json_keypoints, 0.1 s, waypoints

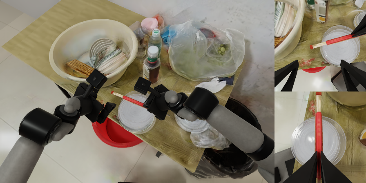R 491 86 116, 19 55 -81, 93 -36 -2, 6. L 483 229 167, 55 -41 -72, -60 -80 0, 81. Base. Camera 235 98 708, 46 4 -89, 6 -100 -1
{"right": {"points": [467.9, 19.8, 213.5, 478.7, 90.6, 116.3, 502.9, 81.3, 115.7]}, "left": {"points": [416.4, 278.3, 253.5, 452.5, 188.4, 166.4, 513.0, 269.4, 166.6]}, "base": [0.0, 0.0, 0.000]}

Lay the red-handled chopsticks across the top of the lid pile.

{"right": {"points": [470.3, 19.3, 198.1, 482.3, 87.8, 99.8, 501.1, 81.0, 99.4]}, "left": {"points": [416.0, 278.3, 254.0, 452.3, 188.4, 166.8, 513.4, 270.1, 167.7]}}
